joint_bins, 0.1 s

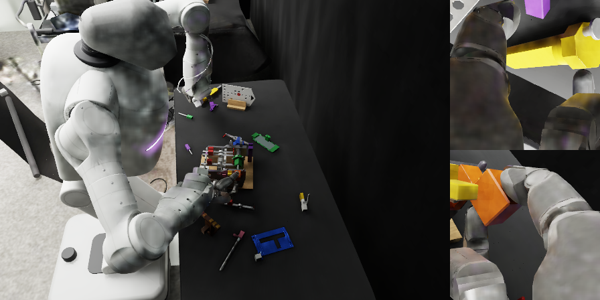R joints 61 -62 -8 112 40 -28 14, 389 -89 124, 64 77 2, 4 -6 100, 22, tips -44 -80 196, -43 -110 197, -24 -78 97, -5 -82 91, 16 -87 80. L joints 109 -16 -92 98 116 -45 20, 304 445 65, 34 16 -93, -72 68 -15, 60, tips -52 61 200, -51 131 200, -25 77 99, -5 79 94, 14 83 85. Camera 259 -829 1058, 8 68 -73, 99 -12 0

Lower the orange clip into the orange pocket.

128 128 128 128 128 128 128 0 128 128 128 128 128 128 128 128 128 128 128 128 128 128 128 128 128 128 128 128 128 128 168 128 128 128 128 128 128 128 128 128 128 128 128 128 128 128
